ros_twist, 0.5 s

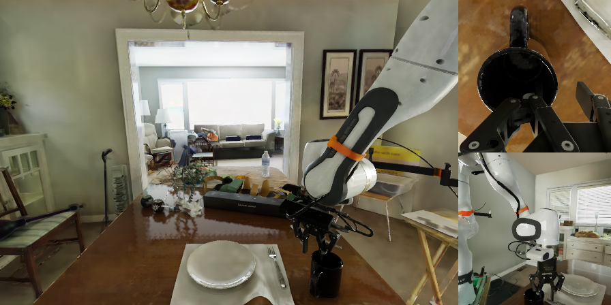R 361 -163 86, 0 -1 -100, 99 -16 0, 44. Camera 197 445 514, 61 -77 -20, -78 -62 -1

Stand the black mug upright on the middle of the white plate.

twist: {linear: {x: -0.001, y: -0.001, z: -0.001}, angular: {x: 0.00, y: 0.00, z: 0.00}}
gripper: {position: 0.044}
